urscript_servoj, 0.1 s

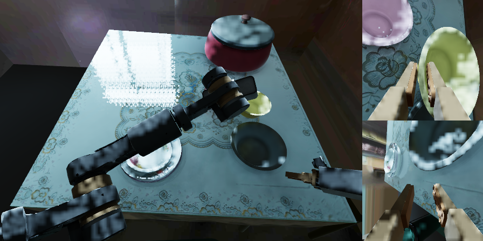R joints 130 -90 99 140 56 -117 -137, 371 -314 102, 39 72 -58, 7 -65 -76, 20. L joints -154 -137 140 -47 5 67 -69, 634 -218 113, 46 -48 -75, -10 -86 49, 9. Base. Head -2 54. Camera 234 -3 557, 58 -3 -81, -3 -100 2
servoj([2.2772, -1.5774, 1.7211, 2.4466, 0.9715, -2.0465, -2.3856]) # right
rq_move(185) # right
servoj([-2.6888, -2.3970, 2.4384, -0.8179, 0.0937, 1.1616, -1.2024]) # left
rq_move(223) # left
set_base([0.000, 0.000, 0.0000])
set_head([-0.0356, 0.9490])

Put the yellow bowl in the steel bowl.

rq_move(187) # right
servoj([-2.5847, -2.3806, 2.5163, -0.9931, 0.1004, 1.2700, -1.1707]) # left
rq_move(255) # left
set_base([0.000, 0.000, 0.0004])
set_head([-0.0343, 0.9473])
